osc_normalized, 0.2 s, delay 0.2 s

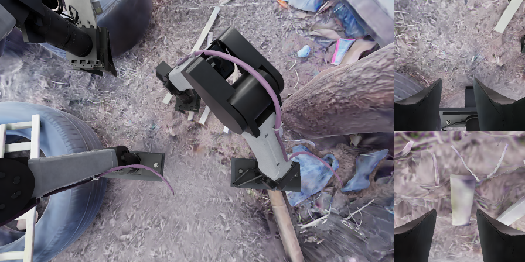R 233 55 7, 7 -8 -99, -7 -99 7, 51. L 270 280 251, 28 0 -96, -1 -100 0, 41. Camera 45 -15 639, 16 5 -99, 6 -100 -4

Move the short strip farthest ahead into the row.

[-0.003, -0.018, 0.013, 0.002, 0.002, 0.002, 0.03, 0.000, 0.000, 0.000, 0.000, 0.000, 0.000, 0.06]
